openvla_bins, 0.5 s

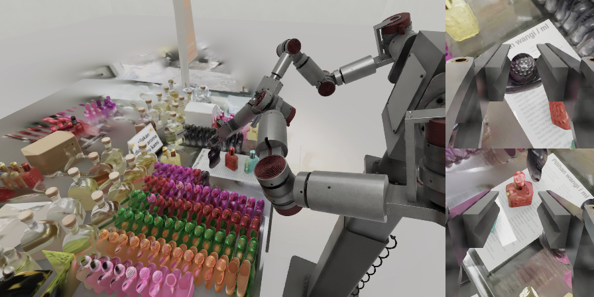R 113 -110 1003, -49 86 13, -65 -46 61, 36. L -37 -20 972, -43 34 84, 73 -42 55, 24. Camera 715, 0 -80 -60

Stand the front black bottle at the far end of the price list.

128 128 128 128 128 128 118 121 133 151 130 132 135 0
